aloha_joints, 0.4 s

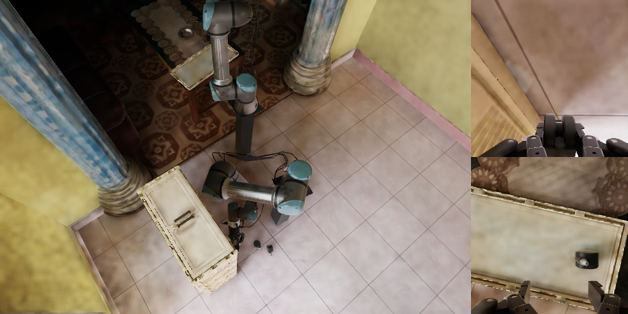R joints -17 -75 113 -128 -90 131, -19 -834 681, 1 0 -100, -85 -53 -1, 72. L joints 48 18 101 -190 -49 -137, 379 377 82, 25 66 -71, -97 13 -22, 37. Camera 540 727 2162, -19 -41 -89, -91 42 0
[0.840, 0.322, 1.770, -3.319, -0.852, -2.384, 0.42, -0.295, -1.310, 1.976, -2.230, -1.565, 2.288, 0.82]

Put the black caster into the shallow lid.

[0.834, 0.313, 1.786, -3.332, -0.856, -2.390, 0.01, -0.295, -1.310, 1.976, -2.230, -1.565, 2.288, 0.82]
